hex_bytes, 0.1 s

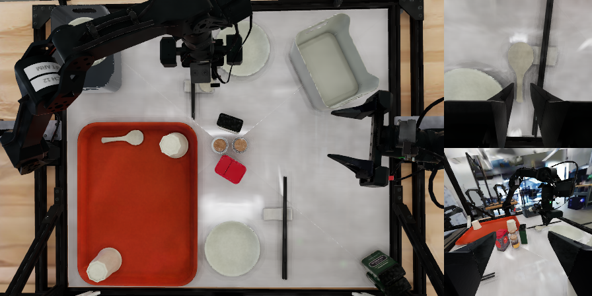R 206 523 26, -99 6 14, 15 17 97, 79. L -59 659 209, 1 100 -9, -100 1 -2, 22. Camera 697, -3 100 0, 100 3 0

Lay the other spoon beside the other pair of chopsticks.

80080080080080080000287D8A77A27E07EA6BBBAE
